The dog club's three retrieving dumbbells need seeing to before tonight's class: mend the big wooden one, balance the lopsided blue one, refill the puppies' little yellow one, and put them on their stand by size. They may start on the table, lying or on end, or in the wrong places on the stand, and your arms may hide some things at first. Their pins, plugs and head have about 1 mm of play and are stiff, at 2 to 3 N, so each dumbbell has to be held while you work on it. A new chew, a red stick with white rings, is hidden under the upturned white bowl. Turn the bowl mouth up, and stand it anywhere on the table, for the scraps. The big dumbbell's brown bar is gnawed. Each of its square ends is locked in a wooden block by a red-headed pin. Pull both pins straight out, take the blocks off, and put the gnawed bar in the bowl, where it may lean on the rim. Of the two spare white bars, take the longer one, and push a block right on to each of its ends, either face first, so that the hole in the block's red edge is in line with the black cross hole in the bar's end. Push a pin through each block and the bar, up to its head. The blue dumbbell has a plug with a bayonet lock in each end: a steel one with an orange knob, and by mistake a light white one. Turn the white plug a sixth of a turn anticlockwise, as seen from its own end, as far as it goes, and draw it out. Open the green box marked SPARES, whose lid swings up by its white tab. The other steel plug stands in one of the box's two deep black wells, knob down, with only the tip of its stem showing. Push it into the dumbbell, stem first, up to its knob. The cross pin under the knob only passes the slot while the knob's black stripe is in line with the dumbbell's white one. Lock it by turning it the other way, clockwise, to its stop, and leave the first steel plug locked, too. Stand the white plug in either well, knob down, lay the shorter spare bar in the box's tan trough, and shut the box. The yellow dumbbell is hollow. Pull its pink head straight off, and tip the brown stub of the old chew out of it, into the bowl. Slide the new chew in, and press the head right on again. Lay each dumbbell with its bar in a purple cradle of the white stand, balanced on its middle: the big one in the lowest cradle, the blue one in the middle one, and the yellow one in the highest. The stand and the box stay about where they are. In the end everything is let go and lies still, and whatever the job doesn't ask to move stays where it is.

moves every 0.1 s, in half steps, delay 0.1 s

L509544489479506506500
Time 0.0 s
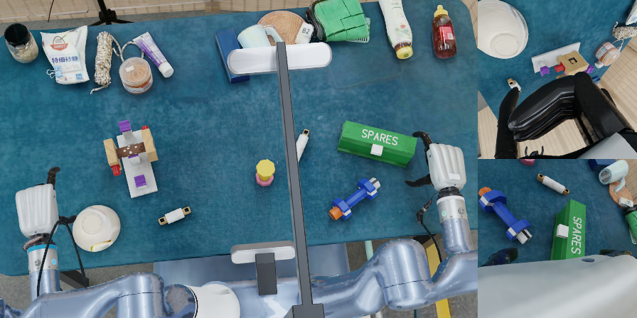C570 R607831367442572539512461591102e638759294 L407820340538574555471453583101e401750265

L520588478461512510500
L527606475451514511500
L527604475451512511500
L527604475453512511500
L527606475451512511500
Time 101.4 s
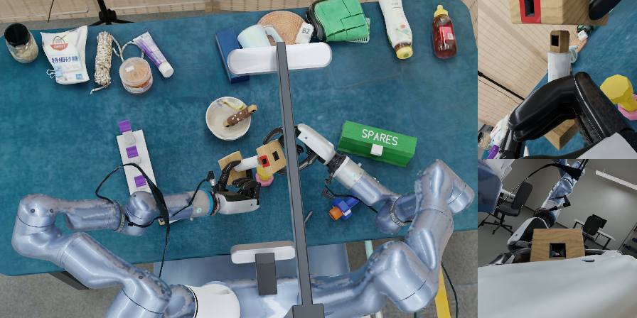C570 R523817362410497457462459583063e607780331 L507831363512516598568571480023e414761310

R486510502
R490508503
R490508501
R490508501
R488508501
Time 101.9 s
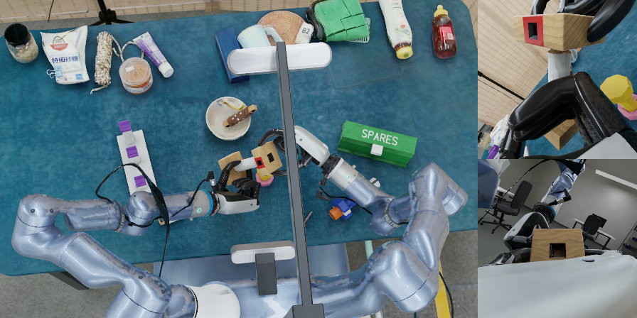C570 R520819362410498457462458583063e605783331 L507831363512516598568571480023e414761310

R488508501
R492506501
R496502502
hold
hold
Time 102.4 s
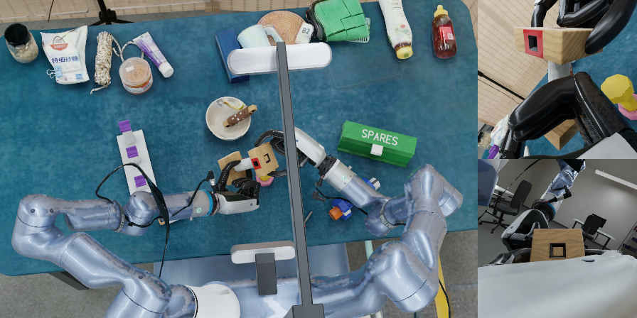C570 R519820363409497458462458583063e604784331 L507831363512516598568571480023e414761310

hold
R498500500500500500524
R498500500500500500524
R498500500500500500519
R500500500500500500506
hold
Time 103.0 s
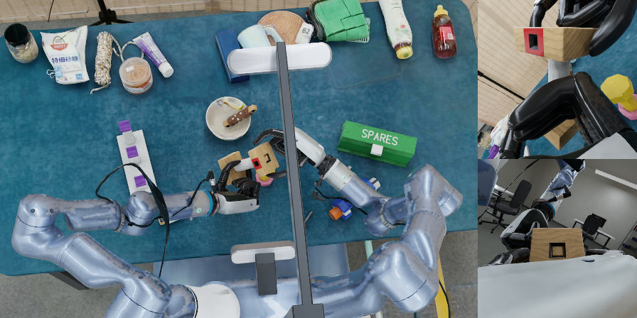C570 R519820363409497458463458583073e604783331 L507831363512516598568571480023e414758311

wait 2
R526494505502500498500 L478498496489492509490
R553490510502500496500 L455496491478484516490
R582508505508498483500 L458516494469480523490
R593528492511496469500 L473538493465476528490
R597550476515494457500 L522554498476484522490
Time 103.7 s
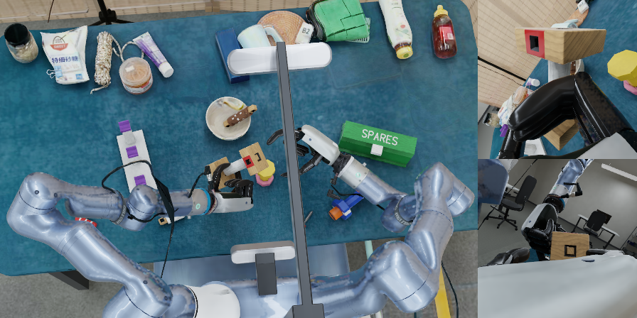C570 R531822362411509455456459580073e610778330 L500834361494537593561575473023e422748319

R592564464517492452500 L560568506489492513490
R587570455518490448500 L568564503493498505490
R581572454518490448500 L558550502
R548574449518490446500 L530526503
R518578442518490442500 L508508501
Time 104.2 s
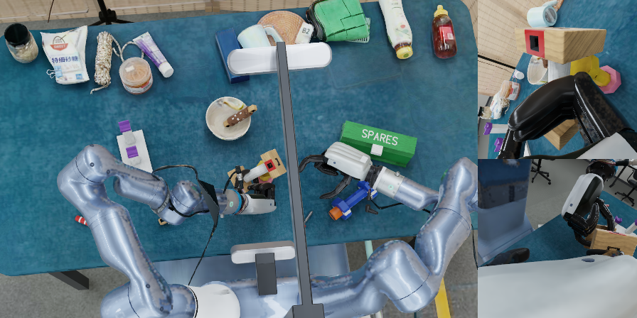C570 R550841351431557455432472568073e617767329 L513847362490542590558576471023e438751331

R485576432516488443500
R471580429516490441500
R465564434511492451500
R466548444506496464500
R477524469500498482500
